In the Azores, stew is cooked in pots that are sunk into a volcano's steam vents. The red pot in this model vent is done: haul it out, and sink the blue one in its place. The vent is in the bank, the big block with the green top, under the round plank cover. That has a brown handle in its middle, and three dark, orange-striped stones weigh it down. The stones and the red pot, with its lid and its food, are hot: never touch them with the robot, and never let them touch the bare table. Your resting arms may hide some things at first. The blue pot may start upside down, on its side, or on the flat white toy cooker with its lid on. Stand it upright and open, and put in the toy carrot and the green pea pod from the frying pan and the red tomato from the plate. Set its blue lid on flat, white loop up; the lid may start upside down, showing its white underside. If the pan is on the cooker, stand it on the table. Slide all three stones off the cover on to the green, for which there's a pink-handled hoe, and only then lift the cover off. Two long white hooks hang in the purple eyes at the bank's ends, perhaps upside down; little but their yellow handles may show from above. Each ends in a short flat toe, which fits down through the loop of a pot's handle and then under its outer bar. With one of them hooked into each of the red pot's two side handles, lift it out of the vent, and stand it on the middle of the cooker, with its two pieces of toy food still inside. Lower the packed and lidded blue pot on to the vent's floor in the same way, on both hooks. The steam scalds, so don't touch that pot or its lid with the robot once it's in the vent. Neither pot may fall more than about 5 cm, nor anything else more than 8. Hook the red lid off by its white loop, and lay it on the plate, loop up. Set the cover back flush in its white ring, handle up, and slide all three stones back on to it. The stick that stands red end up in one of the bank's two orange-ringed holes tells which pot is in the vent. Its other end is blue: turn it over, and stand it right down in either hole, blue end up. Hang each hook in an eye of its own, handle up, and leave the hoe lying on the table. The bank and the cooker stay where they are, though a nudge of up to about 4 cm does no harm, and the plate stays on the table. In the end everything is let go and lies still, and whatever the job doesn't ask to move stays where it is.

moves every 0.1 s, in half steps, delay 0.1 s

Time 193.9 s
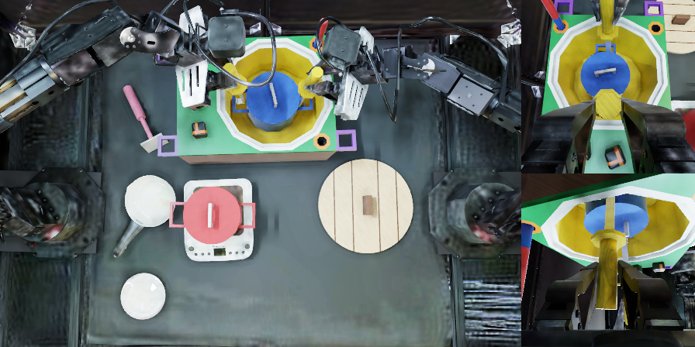C584 R520666311427567518475498403020 L486659309557582503496499600018

R502458500 L497476510504496496490
R504456502 L499474510504496494490
R508452501 L499474510504496494490
R512450503 L497476510504496496490
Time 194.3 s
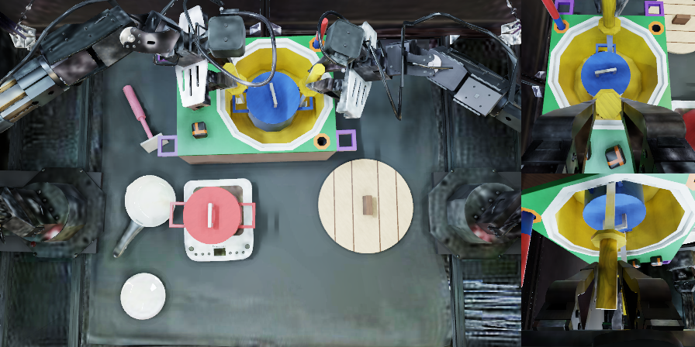C584 R520661311427567517476498403020 L486659309557582503496499600018

R516444505 L497476510504496496490
R515458507 L497476510504496496490
R511474509 L497476510504498496490
R507484508 L499476508502498496490
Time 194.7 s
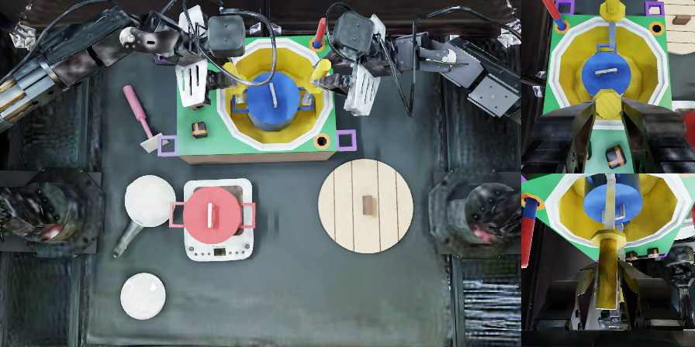C584 R522656310427567517476498403020 L486658309557582504496498600018

R505488508 L499474508502496494490
R505486508 L499476510504496494490
R505486508 L497476512504496494490
R505488508 L497478510504498496490
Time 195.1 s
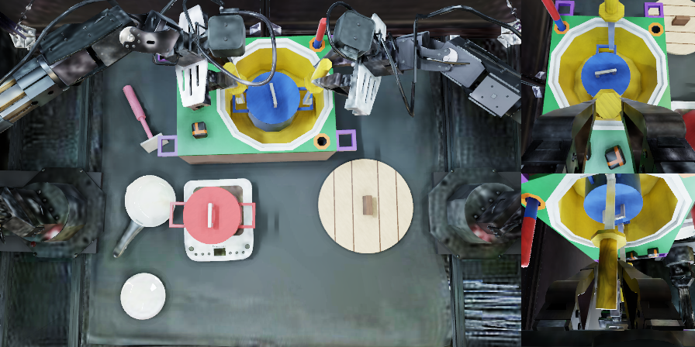C584 R522655310427567517476498403020 L486658309558582503496499600018

R505488508 L497478510
R505488508 L497478510504496496490
R505488508 L495478510504496496490
R503488508 L497476510504496496490
R505488508 L497478510
R503490508 L497478508
R502490506 L497478510
R502490504 L497478510
R502490504 L497476510504498496490
R502490506 L497478510
R502492506 L497478508
R500492504 L497478510502496496490
R502494506 L497480510502496496490
R502494506 L497478510504496496490
R502492506 L497478510504496496490
R500492504 L497478510504496496490
R500492504 L497478510504498496490
R502492506 L497478510504498496490
R502474506 L497462510502496496490
R507458508 L495444510502496496490
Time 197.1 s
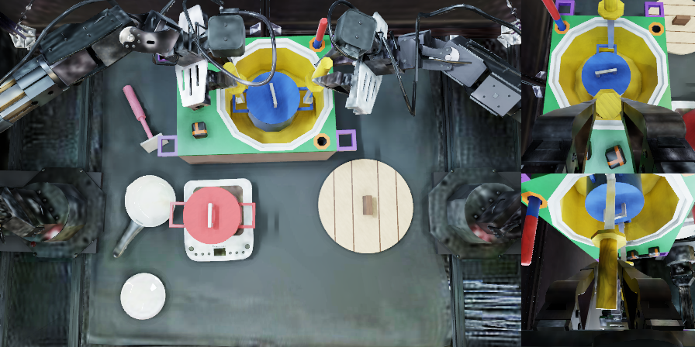C584 R522655311427566517476499403020 L486658309557582503496499600018

R506432506 L493420513504496496490
R506418506 L493404513504496496490
R524420468502500498490 L489412465504496496490
R543432429502500494490 L486432415504496500490
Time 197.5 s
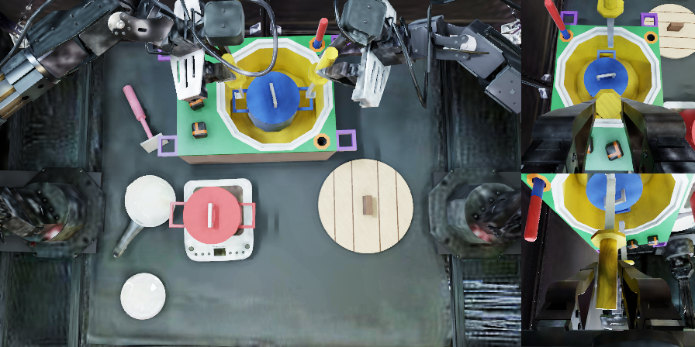C584 R523645310427567517475498403020 L486649309557582503495499600018

R553438402503496490490 L489444376
R554448388503494488490 L492458358502502504490
R551478400501494488490 L488462363
R548498414501496488490 L484464369502498504490
